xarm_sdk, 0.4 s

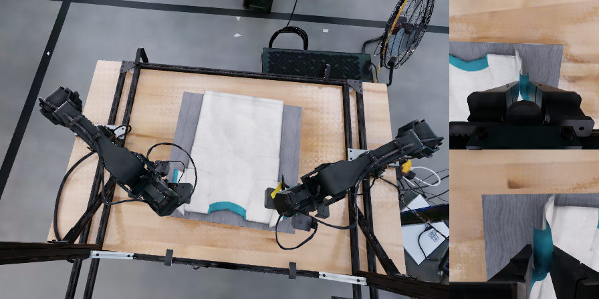R -192 -163 177, -21 20 -96, 5 98 19, 11. L -186 179 178, -5 -26 -96, 4 96 -26, 12. Camera -305 20 1022, 32 2 -95, 9 -100 1
right.set_servo_cartesian([-191.8, -162.7, 177.2, 168.9, -12.7, 179.3])
right.set_gripper_position(122)
left.set_servo_cartesian([-185.9, 179.3, 178.4, -164.8, -2.1, 177.3])
left.set_gripper_position(123)

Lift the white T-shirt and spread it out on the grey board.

right.set_servo_cartesian([-199.2, -159.9, 174.2, 168.8, -10.4, 178.8])
right.set_gripper_position(0)
left.set_servo_cartesian([-193.8, 177.4, 176.0, -164.0, 0.3, 178.0])
left.set_gripper_position(0)
